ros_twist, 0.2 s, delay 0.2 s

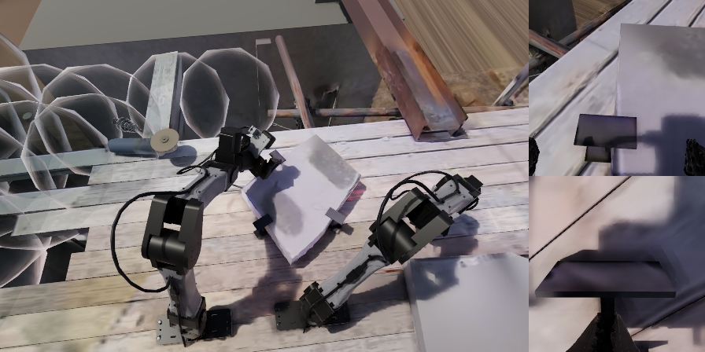R 197 -530 24, 0 -2 -100, -61 -79 1, 6. L 452 -94 139, 49 -71 -51, -83 -57 0, 86. Camera -111 -38 932, 52 -4 -85, -10 -99 -2

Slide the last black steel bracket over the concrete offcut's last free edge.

right_twist: {linear: {x: 0.005, y: -0.003, z: 0.012}, angular: {x: -0.01, y: 0.02, z: 0.67}}
right_gripper: {position: 0.000}
left_twist: {linear: {x: 0.000, y: 0.000, z: 0.000}, angular: {x: 0.00, y: 0.00, z: 0.00}}
left_gripper: {position: 0.086}
